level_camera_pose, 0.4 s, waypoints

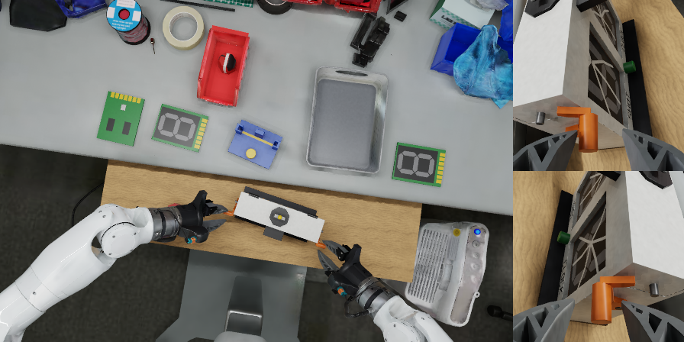R 176 1004 -145, -53 65 55, 29 -47 84, 29. L -84 1009 -57, 74 66 9, -30 45 -84, 29. Camera 1004, 0 100 6, 100 0 0
R544751214447565555529453584029 L479752236574566509470545416029

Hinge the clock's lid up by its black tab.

R542743208441549564517430570028 L474747237575566511471546416028
